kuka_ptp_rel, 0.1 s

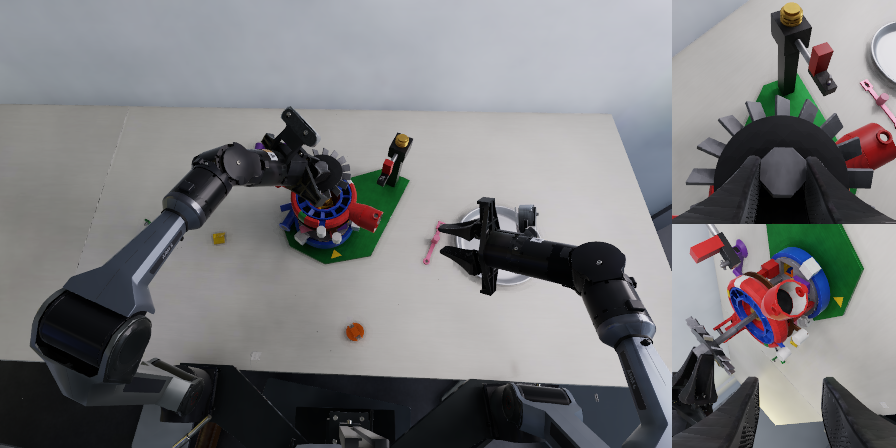R joints -8 66 -40 62 56 25, 253 -155 244, 41 71 -57, -67 -19 -71, 35. L joints -20 93 -71 -37 38 53, 381 78 251, 46 -55 -70, -77 -64 -1, 24. Camera -17 24 871, 42 2 -91, 5 -100 0

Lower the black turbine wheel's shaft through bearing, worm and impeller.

R: GRIP(35.5)
L: PTP_REL {A1 0.03, A2 0.09, A3 -0.07, A4 -0.05, A5 -0.01, A6 0.09}
L: GRIP(12.1)
